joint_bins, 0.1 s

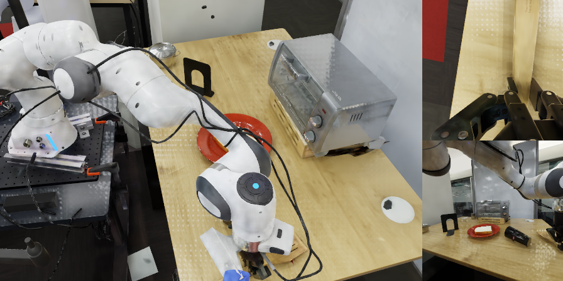R joints -35 66 -18 -55 21 121 -74, 562 -560 21, 3 -2 -100, -35 94 -3, 20. Camera 420 -932 902, 9 68 -73, 99 -13 -1

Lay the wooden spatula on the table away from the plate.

128 128 127 128 129 128 128 1
